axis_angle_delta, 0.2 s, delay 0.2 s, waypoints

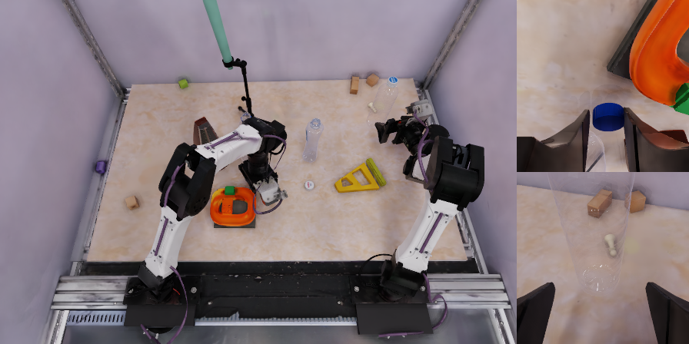R 514 -392 88, 96 27 -9, 27 -96 0, 86. L 336 61 37, -13 4 -99, -45 89 10, 31. Camera -170 12 966, 49 3 -87, 0 -100 -3

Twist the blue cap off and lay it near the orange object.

right position: 5.1 1.8 -1.7; rotation: 0.39 0.25 -0.89 0.5; gripper: 8.6
left position: -0.7 0.3 -2.0; rotation: 0.93 0.36 -0.11 6.0; gripper: 2.7
